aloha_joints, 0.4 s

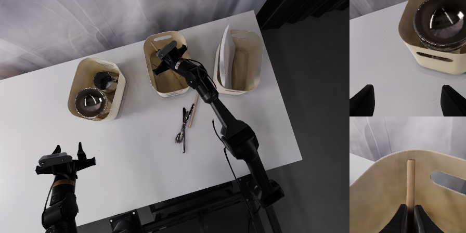R joints 9 152 -141 26 29 -23, 659 -56 131, 73 43 -53, 44 -89 -10, 6. L joints 4 76 -56 -7 26 27, 382 331 251, 74 7 -67, -15 -95 -27, 60. Camera 338 -24 918, 7 -2 -100, -28 -96 0
[0.074, 1.318, -0.973, -0.117, 0.459, 0.471, 0.60, 0.161, 2.651, -2.455, 0.449, 0.512, -0.393, 0.06]

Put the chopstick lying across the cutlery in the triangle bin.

[0.074, 1.318, -0.973, -0.117, 0.459, 0.471, 0.60, 0.167, 2.660, -2.370, 0.597, 0.476, -0.564, 0.00]
